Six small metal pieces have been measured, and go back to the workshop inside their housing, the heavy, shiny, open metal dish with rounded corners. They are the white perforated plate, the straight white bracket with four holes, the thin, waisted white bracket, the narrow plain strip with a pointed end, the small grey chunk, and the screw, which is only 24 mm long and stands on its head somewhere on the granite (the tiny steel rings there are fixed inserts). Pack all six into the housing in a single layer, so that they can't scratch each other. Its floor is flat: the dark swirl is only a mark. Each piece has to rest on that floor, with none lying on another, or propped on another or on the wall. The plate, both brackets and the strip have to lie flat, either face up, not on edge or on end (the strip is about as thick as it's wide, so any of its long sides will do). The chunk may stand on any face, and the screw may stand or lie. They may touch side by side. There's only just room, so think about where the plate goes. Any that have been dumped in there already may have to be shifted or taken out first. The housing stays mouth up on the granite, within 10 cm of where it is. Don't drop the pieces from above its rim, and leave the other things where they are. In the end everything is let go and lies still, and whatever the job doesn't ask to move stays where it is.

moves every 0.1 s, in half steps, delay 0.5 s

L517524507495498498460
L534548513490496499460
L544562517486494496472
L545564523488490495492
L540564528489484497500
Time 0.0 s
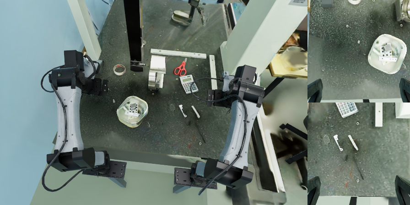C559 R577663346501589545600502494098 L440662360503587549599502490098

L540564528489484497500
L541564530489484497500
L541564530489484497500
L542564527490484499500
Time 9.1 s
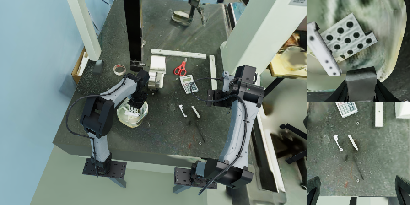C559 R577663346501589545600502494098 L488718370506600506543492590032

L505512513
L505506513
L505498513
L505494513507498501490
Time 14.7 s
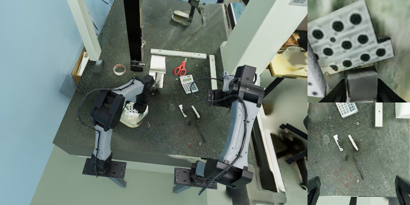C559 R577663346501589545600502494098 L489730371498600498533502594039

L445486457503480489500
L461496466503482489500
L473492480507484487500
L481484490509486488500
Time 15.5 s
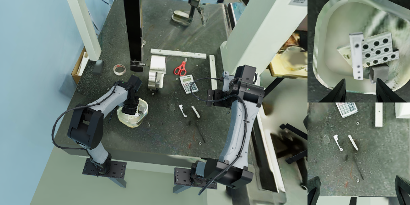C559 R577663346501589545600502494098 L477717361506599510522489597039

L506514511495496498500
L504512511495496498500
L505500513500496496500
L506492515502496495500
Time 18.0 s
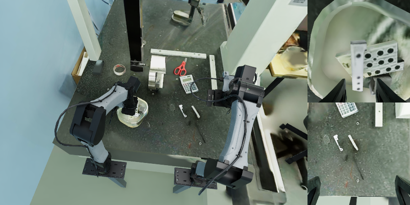C559 R577663346501589545600502494098 L476722363504600506518493598039

L495516491493502508500
L495514491493504508500
L495512491493504508500
L496512493495504507500
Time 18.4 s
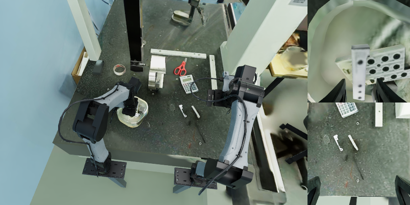C559 R577663346501589545600502494098 L476725363503600503518497598039

L495508491495504507500
L495504491497504506500
L495502491497504506500
L495502491497504506500
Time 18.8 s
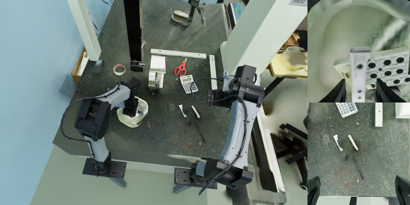C559 R577663346501589545600502494098 L476727363502600500518499598039

L495502491497504506500
L495504491497504506500
L498504492498502505500
L497502495
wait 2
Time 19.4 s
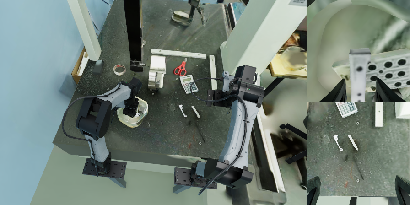C559 R577663346501589545600502494098 L476728363501600499518501598039

hold
hold
L499500498500500500468
L499500498500500500468
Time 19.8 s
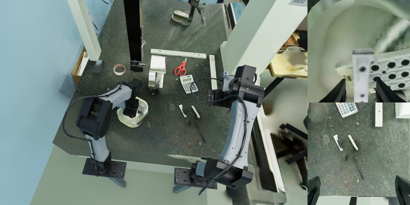C559 R577663346501589545600502494098 L476728362498600499519502598039

L499500498500500500484
L499500498500500500489
L499500498500500500489
L499500498500500500489
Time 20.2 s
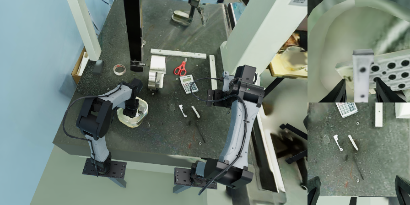C559 R577663346501589545600502494098 L476728362498600499519502598023

L500490500504500498490
L501478502507500496490
L502468504511500496490
L502456504515500494490
L501448506519500492490
L502444504519500492490
L501460502513500495490
L500476500507500496490
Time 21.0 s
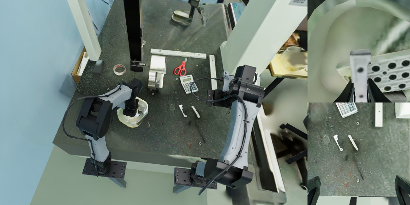C559 R577663346501589545600502494098 L476728362498600500519501598018

L500490500
L500494500
L501492502
L501494502
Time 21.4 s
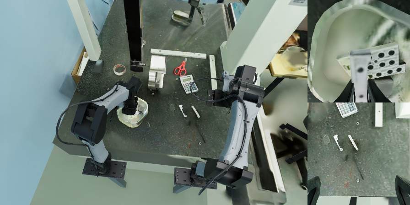C559 R577663346501589545600502494098 L476720363502600508519492598018

L501494502
L501494502
L501494502
L503496501
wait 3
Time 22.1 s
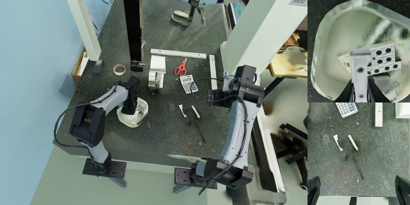C559 R577663346501589545600502494098 L476720363502600508519491598018

L489490497504506500490
L475478491508514502490
L455474484515526506490
L437474484518534508490
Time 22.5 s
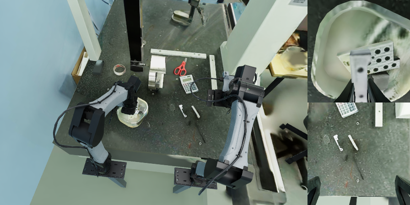C559 R577663346501589545600502494098 L476719363502600509519491598018

L424484482521540514490
L423490488522544515490
L427494492523548517490
L428496494524550519490
L427496496525550521490
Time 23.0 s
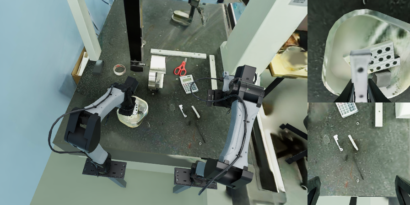C559 R577663346501589545600502494098 L471716359503599514527486595018

L430496497526548522490
L451494506521538518490
L460494510518536515490
L466496512515534515490
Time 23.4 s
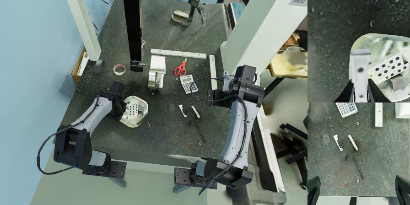C559 R577663346501589545600502494098 L458715353501598522545480587018

L464498508514530513490
L470496507515528510490
L484500516510522506490
L494506522505516504490
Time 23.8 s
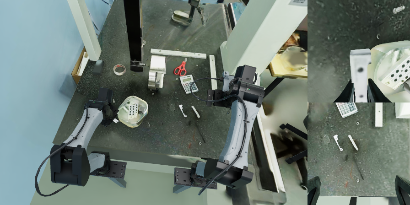C559 R577663346501589545600502494098 L449715350498595530561477576018

L501510527501510502490
L501516527498506501490
L502514529497504499490
L502510529498504501490
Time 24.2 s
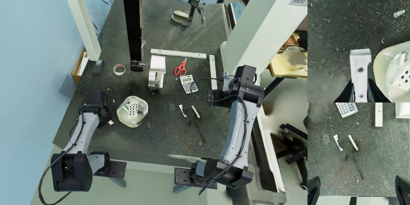C559 R577663346501589545600502494098 L443715349497594534570478568018

L501502527
L502494529506504499490
L500488530509502500490
L500488530509504500490
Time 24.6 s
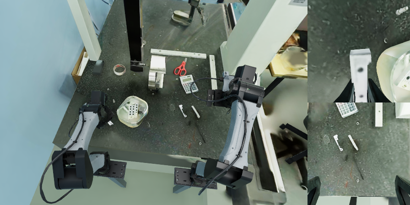C559 R577663346501589545600502494098 L443718349497595530572481567018

L502488529509504500490
L502488529509504500490
L500490525507502501490
L501492518
